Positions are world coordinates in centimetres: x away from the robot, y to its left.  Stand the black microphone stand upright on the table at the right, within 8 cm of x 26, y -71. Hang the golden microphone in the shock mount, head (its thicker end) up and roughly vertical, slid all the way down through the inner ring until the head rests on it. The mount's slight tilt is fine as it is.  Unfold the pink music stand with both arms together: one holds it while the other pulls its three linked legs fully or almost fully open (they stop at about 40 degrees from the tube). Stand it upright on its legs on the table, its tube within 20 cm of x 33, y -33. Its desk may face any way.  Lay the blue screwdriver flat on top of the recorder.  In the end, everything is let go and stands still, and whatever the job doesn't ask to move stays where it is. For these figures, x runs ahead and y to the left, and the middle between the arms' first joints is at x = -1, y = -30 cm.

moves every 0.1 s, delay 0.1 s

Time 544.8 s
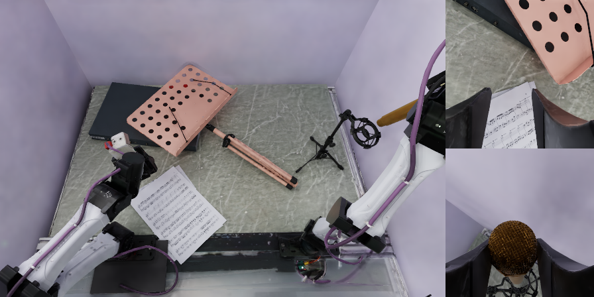C560 R630610353578521558551532420047 L436704353486550585588468534044

R495507498496498501490 L463518481488481504500
R497508499496498502490 L461519479487479504494
R498508500497499502490 L460521476486478504494
R498507500497499502490 L465518479487481504500
R499507500497500502490 L463517476487479504500
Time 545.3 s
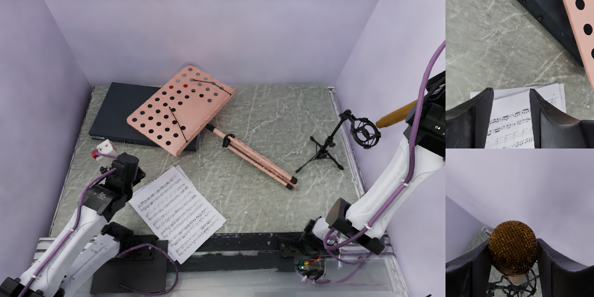C560 R629610353578521560553531421047 L423709346468560573579474556039

R499506500497500502490 L463517474486478505500
R499506499497500501490 L468514478488481505500
R499505500 L466516475487480505500
R499505500 L464518472485478505500
R499505500 L459520468483475506500
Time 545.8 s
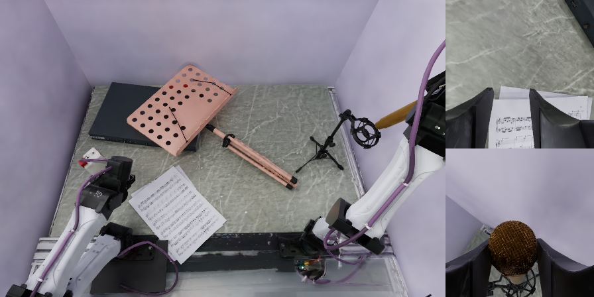C560 R629610353577522559553530420047 L414713339454567559565481573039

R499505500 L458522465481473506500
R499505500 L461522464481474506500
R499504500 L462522463481473506500
R499504500 L464523463481474506500
R499504500 L466524463481474506500
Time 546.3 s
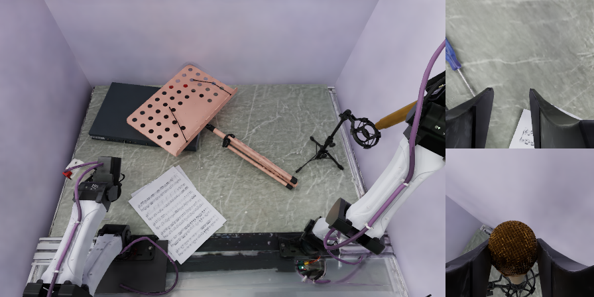C560 R629611353577522559553530420047 L401719329439573530539494592039

R499504500 L475520470483481505500
R499504500 L478521471483482505500
R499504500 L480521472484484505500
R499504500 L479522471484483505500
R500504499 L483518475486487505500
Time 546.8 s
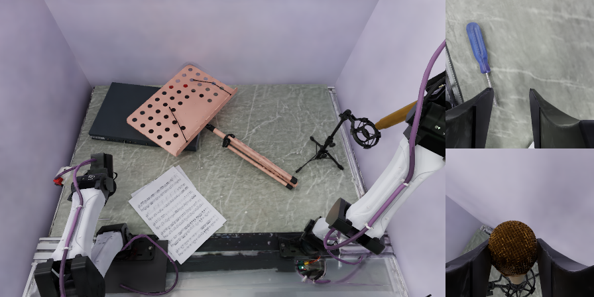C560 R629611353577522559553530420047 L394724322434575507518507598039

R500503499 L485515480488489505500
R500502499 L486514483490490505500
L486514482490490504500
L487514482490490504500
L488514482489491504500
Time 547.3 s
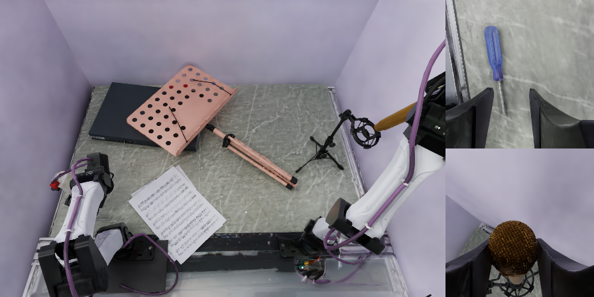C560 R629611352577523559552529420047 L390726320433574496507512599039

L489514482489491504500
L489513482489491504500
L491510483490493504500
L493508484491495504500
L494507485492496504500
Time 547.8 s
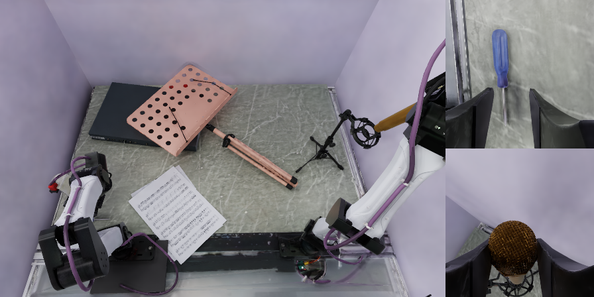C560 R629612352578524558552529420047 L388729318434574488501516599039

L495506485492497503500
L495506485492497503500
L496506484491497503500
L496506484491498503500
L496506484491498503500
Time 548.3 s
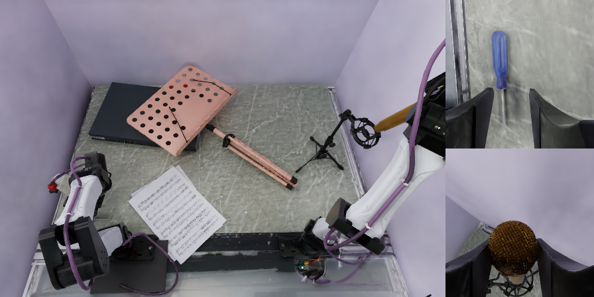C560 R629612352578524558552529420047 L388729319433574488500515599039

L496506484491498503500
L496506484491498503500
L496506484491498503500
L497506485492498502500
L498504489494498502500
L499502494497499501500
L500501496
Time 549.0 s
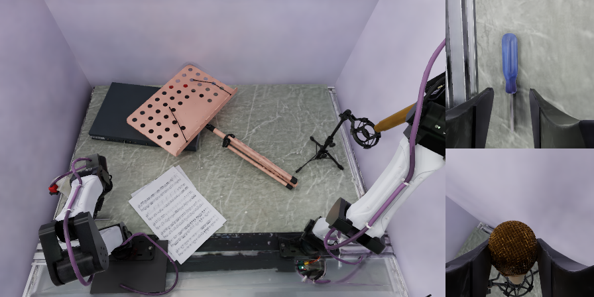C560 R629612352578524558552529419047 L387730316432571483498521598039

L501501497
L501501497
L501501497
L501501497
L501501497
L501501497
L501501497
L501501498
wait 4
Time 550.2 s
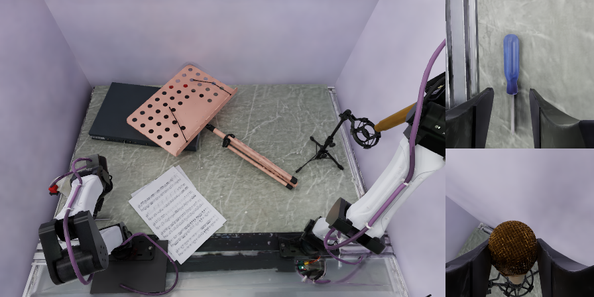C560 R629612352578524558552529420047 L387730315432571482497522598039

R500504501 L493507497
R499507503501500500490 L487512496499499500500
R499508503 L486513496
R500508503 L485511502
R502504502503501499490 L486509507502503500500
R502504503504501499490 L486509507502503500500
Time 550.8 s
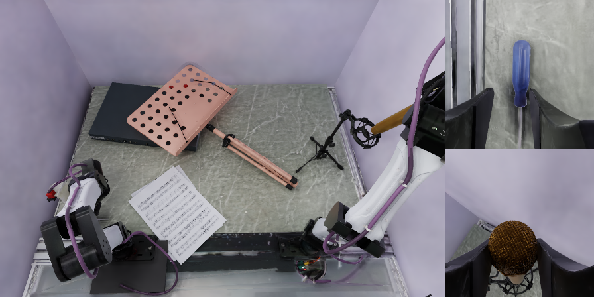C560 R628615353577525559552528420047 L384735311433570477493525597039

R502504503503501499490 L488508507502503500500
R502502503504501499490 L490507508502503500500
R502500503503501499490 L493505508503503499500
R502500502503501500490 L493505508503503499500
R502500502 L493506507503503499500
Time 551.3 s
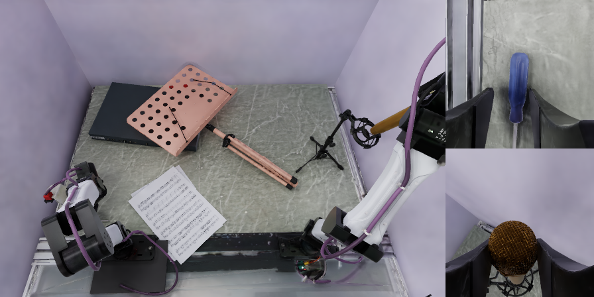C560 R628616353577523559553529420047 L380737311432570477493525597039

R502501502 L493507507503503499500
R502501502 L495506507503503498500
R502501502 L497504509503503498500
R502501502 L499504508502504498500
R502501501 L501504507502504497462
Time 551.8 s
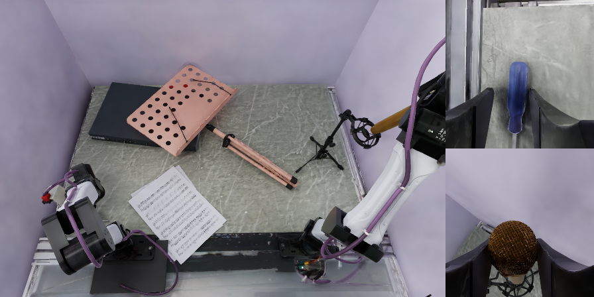C560 R628615353577523559553529420047 L378738311431569477492525597039

R502501501 L501504507502503497462
R502501502 L501503507502503497475
R502501502 L501503507503503497482
R502501502 L501503507503503497482
R502501501 L501503507503503497482
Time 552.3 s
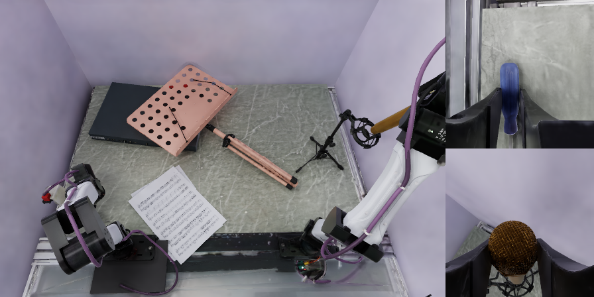C560 R628615353577523559553529420047 L378738311431569477493525596019

R502501502 L501503507503503497490
R502501502 L501503507503503497490
R502501502 L502503507503502498490
R502501501 L502503507503502498490
R502501501 L502503507503502498490
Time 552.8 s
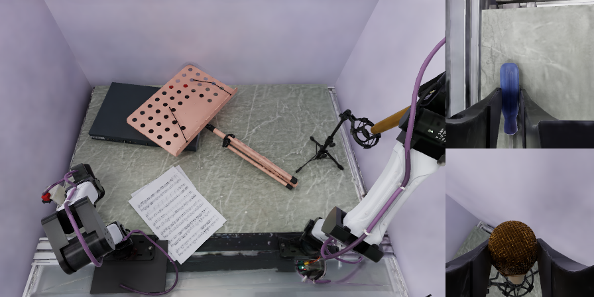C560 R628615353577523559553529420047 L378738311431569477493526596019

R501501501 L502503506503502498490
R501502501 L502503507503502498490
R501502501 L502503507503502498490
R501502501 L502503507503502498490
L502503506503502498490
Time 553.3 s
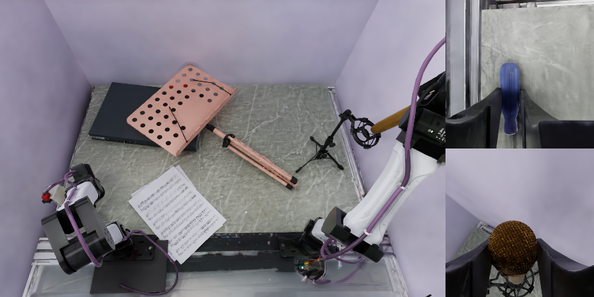C560 R628616353577523559553529420047 L378738311431569477493526596019

L502503506503502498490
L502503506503502498490
L502503506503501498490
L502503506503501498490
L502503506503501498490
L502503506503501498490
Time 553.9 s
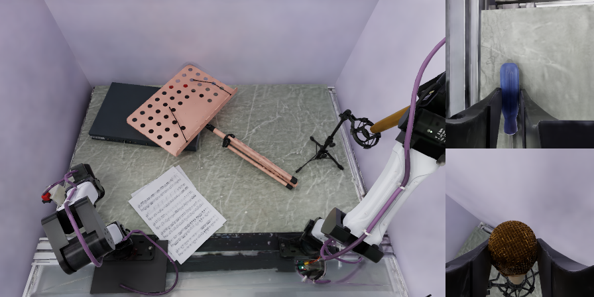C560 R629616354577523559552530420047 L378738311431569477494526596019

L502503506503501498490
L502503505503501497490
L502503505503501497490
L502502505503501498490
L502502505502501498490
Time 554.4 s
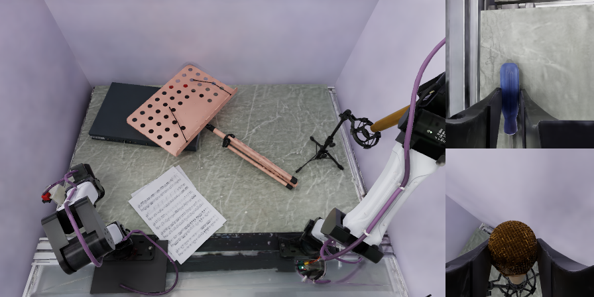C560 R629616354578522559552531420047 L378738311431569478494526597019

L502502505502501498490
L502502505502501498490
L502502504502501498490
L502502504502501498490
R500502500 L502491506502503498490
R500505501500501499490 L503480507502505498490
R499508502 L504474521502511498490
R498510502 L502469533501517499490
R498504502 L500472533500517500490
R499503502502501498490 L499476535499516500490
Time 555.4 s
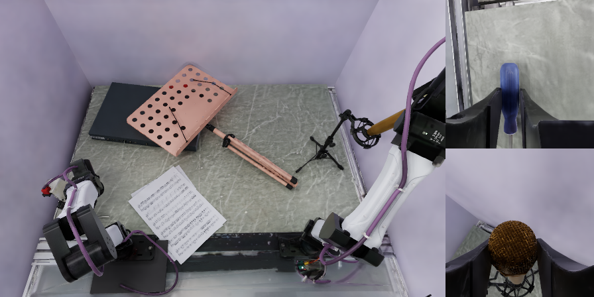C560 R628621354578524558551529419047 L380733319432572490507520598019

R499502503503501498490 L499480536498514500490
R499506504 L499479544499515500490
R499503503 L498481535500512501490
R499502503 L498481537501511501490
R499502503 L497481540502511502490
